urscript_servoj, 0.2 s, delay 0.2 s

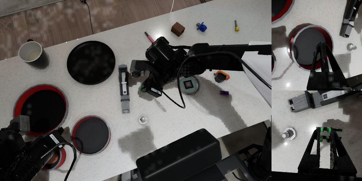R joints 34 109 -87 27 7 -20, 376 -69 102, 20 44 -87, 80 -59 -12, 14. L joints -13 77 -49 6 -12 -21, 334 226 162, 52 -41 -75, -4 -89 46, 0. Camera 186 51 718, 29 -13 -95, -41 -91 0
servoj([0.5869, 1.9086, -1.5181, 0.4744, 0.1179, -0.3516]) # right
rq_move(221) # right
servoj([-0.2251, 1.3358, -0.8537, 0.1126, -0.2060, -0.3597]) # left
rq_move(255) # left

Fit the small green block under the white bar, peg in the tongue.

servoj([0.5989, 2.1187, -1.8764, 0.6665, 0.1981, -0.5149]) # right
rq_move(255) # right
